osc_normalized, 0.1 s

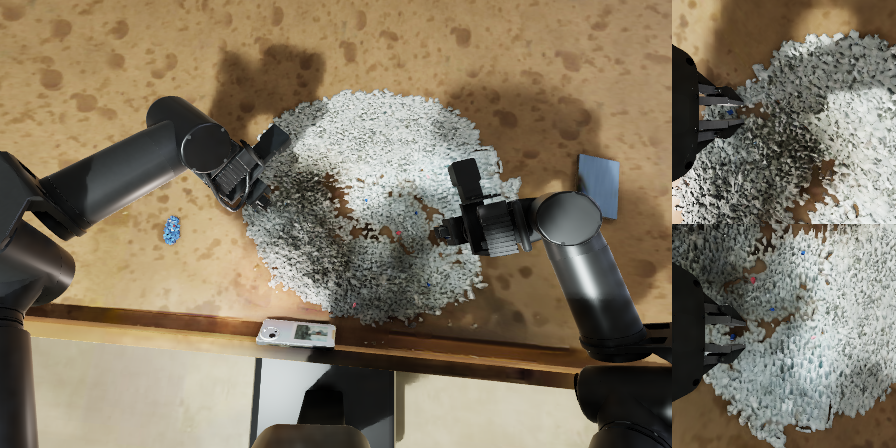R 391 -282 32, 15 3 -99, 27 -96 1, 30. L 451 155 14, -1 -4 -100, -62 -78 3, 22. Camera 252 -27 762, 19 0 -98, 3 -100 1

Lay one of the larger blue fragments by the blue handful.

[0.000, 0.000, 0.000, 0.000, 0.000, 0.000, 0.45, -0.004, 0.005, -0.007, -0.006, 0.010, -0.001, 0.62]
